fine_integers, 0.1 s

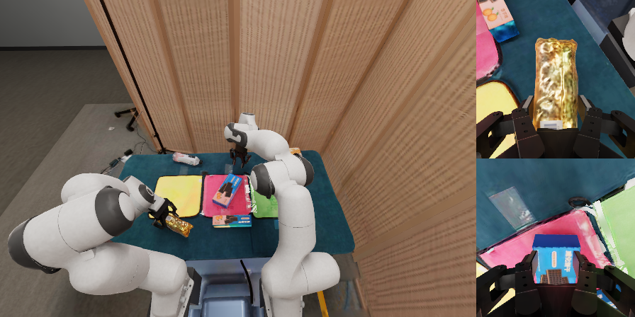R 623 -33 122, -31 15 -94, -44 -90 1, 44. L 257 296 93, -20 -46 -86, -92 39 0, 54. Camera -116 -47 1087, 63 1 -78, 3 -100 0
62316,-3297,12171,-29451,6784,5277,4445,25726,29598,9315,14753,-22292,4012,5403

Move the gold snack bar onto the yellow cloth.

62295,-3298,12170,-29452,6780,5279,4500,25909,29580,9286,14742,-22303,4001,5400
